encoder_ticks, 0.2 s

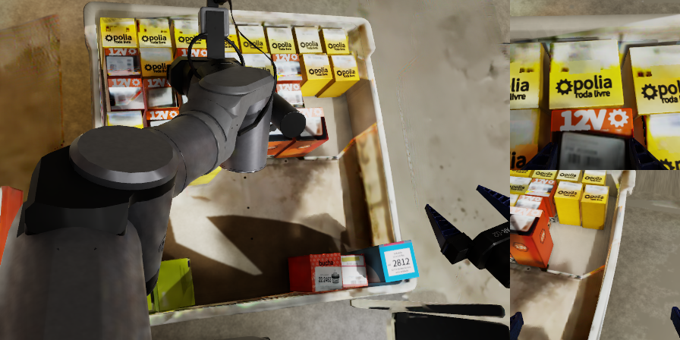R joints 49 -55 1 -131 -18 9 -70, 248 -322 239, 79 21 -57, 27 -96 2, 103. L joints -58 10 -76 -45 10 48 1, 519 45 86, 67 4 -74, 6 -100 0, 51. Camera 139 210 845, 23 -31 -92, -7 -95 31
2602,1424,2060,554,1840,2154,1251,103,1388,2160,1183,1535,2160,2589,2060,51

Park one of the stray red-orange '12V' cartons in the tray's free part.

2602,1424,2060,554,1840,2154,1251,103,1384,2172,1187,1511,2181,2605,2073,43
